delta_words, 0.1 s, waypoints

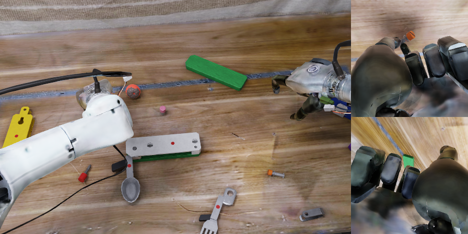R 270 740 558, -9 98 18, 42 20 -88, 62, tips -17 -124 248, -16 -198 249, 5 -144 145, 30 -140 147, 46 -147 132. L -166 846 622, 11 99 12, -72 -1 69, 3, tips -40 157 227, -40 170 226, -22 150 141, 1 149 140, 15 160 128. Camera 881, 0 82 57, 100 0 0

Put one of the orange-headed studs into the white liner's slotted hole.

R right 0 tipaway 0 open 3t500500500i500500500l500500500 L left 2 down 1 near 2 tipaway 0 close 3t500500500
